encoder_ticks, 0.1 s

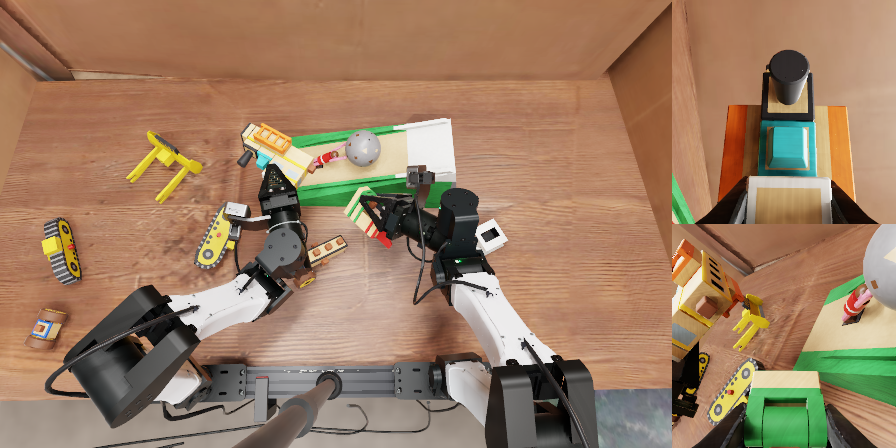R joints 5 76 30 20 -46 29, 334 -101 175, 58 76 -29, 42 -58 -70, 31. L joints -46 96 35 64 -60 -82, 370 82 215, 97 25 1, 1 -8 100, 31. Camera 53 -33 850, 33 0 -95, -1 -100 0
2101,2913,2386,2278,1524,2373,31,1522,3142,2450,2775,1366,1116,31

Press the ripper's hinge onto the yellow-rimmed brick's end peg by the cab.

2121,2984,2428,2377,1469,2556,0,1504,3157,2437,2816,1325,1064,0
